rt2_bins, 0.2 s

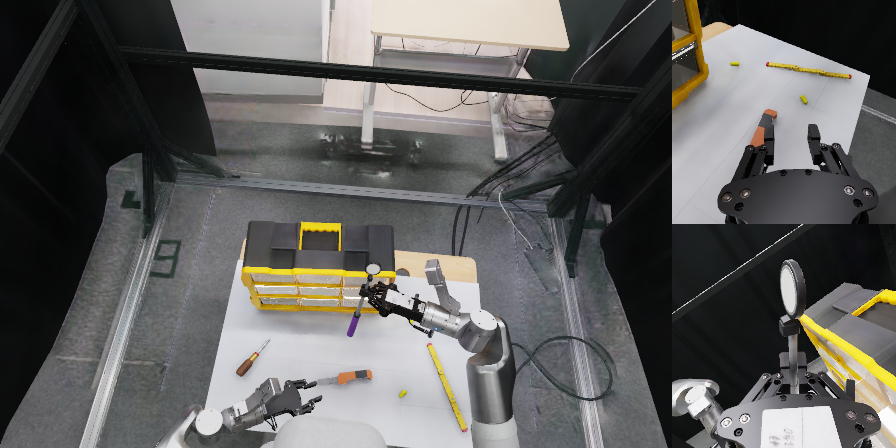R 411 -36 413, 26 97 2, 85 -22 -47, 6. L 218 62 180, 43 -87 -24, -87 -47 16, 31. Camera 56 15 1346, 48 3 -87, 10 -99 2

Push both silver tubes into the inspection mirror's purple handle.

0 112 130 113 126 127 121 255 129 129 129 129 126 126 146
